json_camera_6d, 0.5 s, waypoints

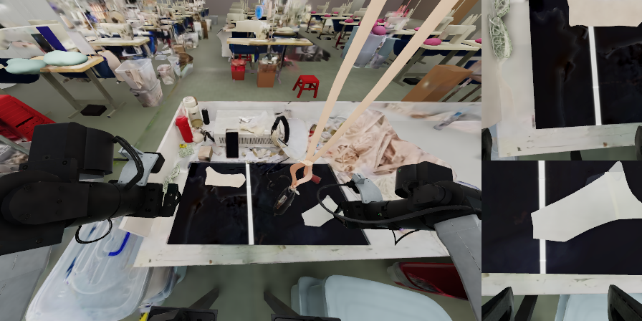R 330 168 416, -4 38 92, 100 1 5, 67. L -212 92 346, 1 21 98, 100 6 -2, 98. Camera 629, 1 -63 -78
{"right": {"position": [0.330, 0.168, 0.416], "rotation": [-0.012, -0.923, 0.384, 0.999, 0.006, 0.045], "gripper": 0.067}, "left": {"position": [-0.212, 0.092, 0.346], "rotation": [0.059, -0.977, 0.207, 0.998, 0.056, -0.018], "gripper": 0.098}}

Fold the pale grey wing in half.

{"right": {"position": [0.279, 0.212, 0.530], "rotation": [-0.050, -0.841, 0.539, 0.999, -0.034, 0.039], "gripper": 0.037}, "left": {"position": [-0.212, 0.092, 0.346], "rotation": [0.059, -0.977, 0.207, 0.998, 0.056, -0.018], "gripper": 0.098}}
